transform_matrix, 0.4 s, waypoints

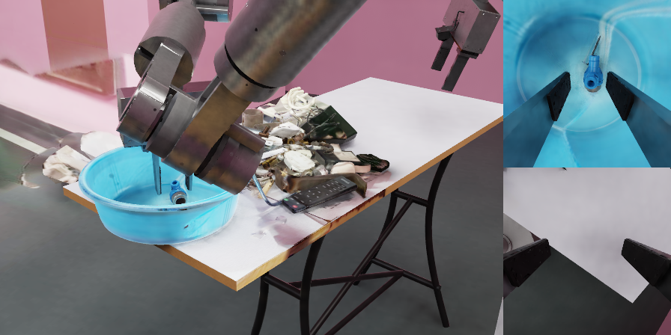R 407 -426 146, 29 1 -96, 63 -75 18, 94. L 586 203 42, 8 -3 -100, -46 -89 -1, 45. Camera -113 776 467, 61 -68 -40, -74 -67 0
right matrix: 0.720 0.630 0.292 0.407 0.656 -0.755 0.012 -0.426 0.228 0.183 -0.956 0.146; gripper: 0.094
left matrix: 0.883 -0.462 0.085 0.586 -0.461 -0.887 -0.032 0.203 0.090 -0.011 -0.996 0.042; gripper: 0.045

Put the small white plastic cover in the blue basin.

right matrix: 0.721 0.628 0.293 0.407 0.655 -0.756 0.011 -0.426 0.228 0.184 -0.956 0.146
left matrix: 0.903 -0.422 0.084 0.577 -0.420 -0.907 -0.040 0.186 0.093 0.001 -0.996 0.129; gripper: 0.062
